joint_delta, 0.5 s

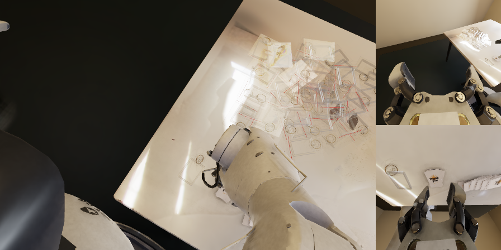R joints -133 84 111 -108 90 26 32, 364 -139 41, 0 0 -100, 0 -100 0, 44. L joints 101 -57 -153 -121 2 -30 -80, 354 458 309, 90 -34 -28, -35 -94 2, 126. Camera 115 -188 962, 33 23 -92, 57 -82 0

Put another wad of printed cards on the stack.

R517432476476826622309501
